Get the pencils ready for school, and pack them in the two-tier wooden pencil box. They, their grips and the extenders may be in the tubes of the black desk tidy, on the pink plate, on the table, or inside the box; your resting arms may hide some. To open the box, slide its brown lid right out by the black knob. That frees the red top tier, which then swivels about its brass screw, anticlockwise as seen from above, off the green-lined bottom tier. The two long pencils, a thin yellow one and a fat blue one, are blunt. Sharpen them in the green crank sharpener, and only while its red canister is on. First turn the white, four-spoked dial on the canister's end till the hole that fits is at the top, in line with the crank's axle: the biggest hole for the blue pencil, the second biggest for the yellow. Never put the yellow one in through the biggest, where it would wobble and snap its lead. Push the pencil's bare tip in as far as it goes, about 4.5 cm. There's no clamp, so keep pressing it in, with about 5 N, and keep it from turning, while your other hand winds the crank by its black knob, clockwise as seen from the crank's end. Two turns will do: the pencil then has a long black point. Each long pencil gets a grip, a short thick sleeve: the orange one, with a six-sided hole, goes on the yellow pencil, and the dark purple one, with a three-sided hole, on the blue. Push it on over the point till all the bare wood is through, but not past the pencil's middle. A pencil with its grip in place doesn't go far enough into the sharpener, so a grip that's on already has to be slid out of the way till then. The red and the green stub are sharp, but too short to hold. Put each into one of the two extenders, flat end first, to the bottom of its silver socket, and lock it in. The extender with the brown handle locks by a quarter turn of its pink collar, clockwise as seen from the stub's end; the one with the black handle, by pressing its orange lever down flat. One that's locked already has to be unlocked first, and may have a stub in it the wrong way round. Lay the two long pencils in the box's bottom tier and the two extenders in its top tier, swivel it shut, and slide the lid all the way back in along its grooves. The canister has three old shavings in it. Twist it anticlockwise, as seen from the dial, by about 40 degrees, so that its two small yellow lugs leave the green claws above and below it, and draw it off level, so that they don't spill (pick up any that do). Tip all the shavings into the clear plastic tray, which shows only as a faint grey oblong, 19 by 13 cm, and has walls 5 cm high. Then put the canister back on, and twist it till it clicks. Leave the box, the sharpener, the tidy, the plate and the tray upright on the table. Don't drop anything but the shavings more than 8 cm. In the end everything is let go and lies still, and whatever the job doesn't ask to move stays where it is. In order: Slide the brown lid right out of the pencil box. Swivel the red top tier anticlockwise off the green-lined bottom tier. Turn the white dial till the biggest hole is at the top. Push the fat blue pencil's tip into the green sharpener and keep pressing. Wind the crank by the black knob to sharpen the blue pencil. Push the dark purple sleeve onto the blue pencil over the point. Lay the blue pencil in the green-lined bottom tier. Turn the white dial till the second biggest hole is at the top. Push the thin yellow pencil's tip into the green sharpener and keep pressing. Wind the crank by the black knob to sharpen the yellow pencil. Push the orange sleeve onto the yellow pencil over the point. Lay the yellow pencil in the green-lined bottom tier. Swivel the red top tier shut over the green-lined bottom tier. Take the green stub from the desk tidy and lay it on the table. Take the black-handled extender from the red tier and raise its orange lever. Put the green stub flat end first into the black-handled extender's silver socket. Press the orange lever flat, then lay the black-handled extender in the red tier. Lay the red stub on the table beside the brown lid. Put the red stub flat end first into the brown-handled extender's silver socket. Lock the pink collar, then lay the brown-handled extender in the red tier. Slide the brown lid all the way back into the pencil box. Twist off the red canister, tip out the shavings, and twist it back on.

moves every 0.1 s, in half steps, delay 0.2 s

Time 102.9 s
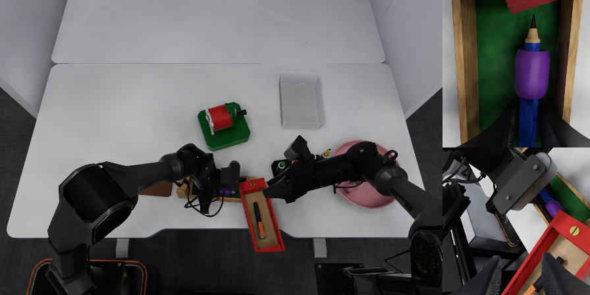C565 R526679304421561493542562566033 L492717315513599500492501400019

hold
L498492498
L498482500
R510500508502502496500 L500458502
R523498515504506492500 L500436500
R543498530509510484500 L509424516504500498500
R562496547517514477500 L516420533508498494500
R554496545517512479500 L516436535510498494500
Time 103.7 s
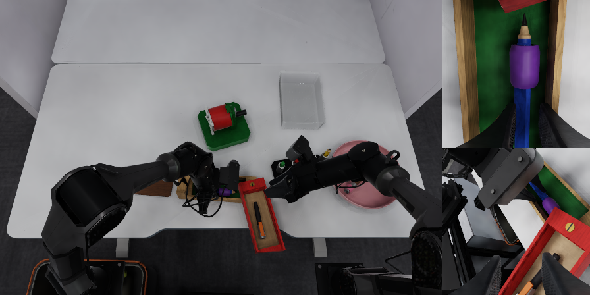C565 R529679305423564494546560566033 L492710314512599499491500400019

R559498551517514477500 L522444549514498489500
R563500553517514475500 L529448565515496485500
R567498557519516473500 L532448573517496485500
R569502559521516473500 L532450579517496483500
